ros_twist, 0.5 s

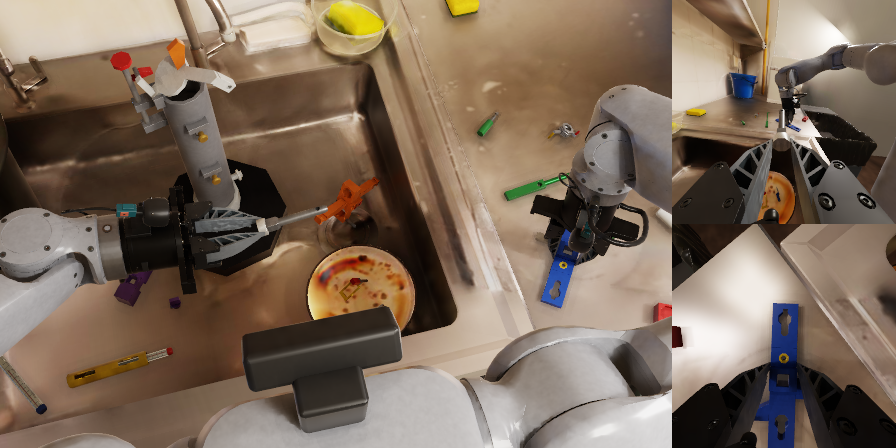R 257 -395 173, -22 8 -97, 56 83 -6, 30. L 308 40 345, 2 -99 -13, -99 -4 15, 20. Camera -71 19 1115, 43 -9 -90, -21 -98 0

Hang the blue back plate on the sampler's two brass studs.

right_twist: {linear: {x: 0.003, y: -0.001, z: 0.076}, angular: {x: 0.00, y: 0.00, z: 0.00}}
right_gripper: {position: 0.000}
left_twist: {linear: {x: 0.000, y: 0.000, z: 0.000}, angular: {x: 0.00, y: 0.00, z: 0.00}}
left_gripper: {position: 0.000}
